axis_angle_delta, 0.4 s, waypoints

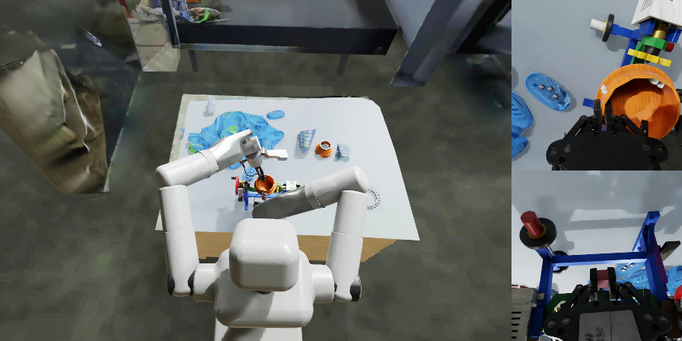R 382 -11 108, 50 0 -86, 2 100 1, 12. L 491 -2 177, 7 -25 -97, -97 -26 -1, 4. Camera -122 19 1243, 51 1 -86, 3 -100 1

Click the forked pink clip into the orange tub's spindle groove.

right position: 1.0 -0.1 0.0; rotation: 0.28 -0.12 -0.95 0.2; gripper: 0.0
left gripper: 0.1
